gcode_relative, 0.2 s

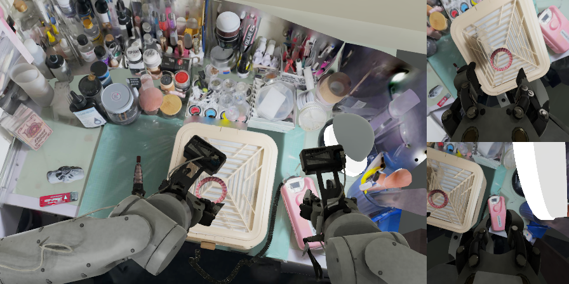R 398 -165 156, 55 15 -83, 27 -96 1, 30. L 374 53 128, 45 -23 -86, -46 -89 0, 80. Camera 197 3 1027, 30 4 -95, 14 -99 0

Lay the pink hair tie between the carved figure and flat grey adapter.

T1 G91 G1 X-0.1 Y0.6 Z0.5 A-0.1 B0.0 C0.1 S31.2
T2 G91 G1 X1.6 Y-4.9 Z1.4 A0.0 B-0.6 C1.2 S80.6
